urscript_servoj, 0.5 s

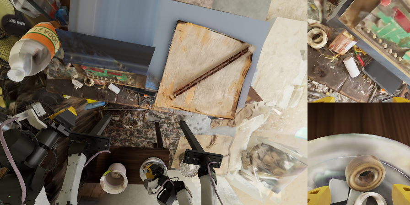R joints 135 109 19 41 35 23, -148 -29 44, 2 78 -63, 99 8 13, 46. L joints 17 57 69 -68 19 -29, 240 324 342, 60 -16 -78, 47 -72 51, 41. Camera 446 83 907, -21 -8 -97, 18 -98 4
servoj([2.3544, 1.8999, 0.3255, 0.7207, 0.6038, 0.3994]) # right
rq_move(130) # right
servoj([0.2889, 0.9918, 1.2084, -1.1887, 0.3391, -0.5117]) # left
rq_move(145) # left

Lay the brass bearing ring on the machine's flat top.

servoj([2.3383, 1.9056, 0.3478, 0.7212, 0.6015, 0.3808]) # right
rq_move(126) # right
servoj([0.2929, 0.9924, 1.2381, -1.1822, 0.2791, -0.5256]) # left
rq_move(142) # left
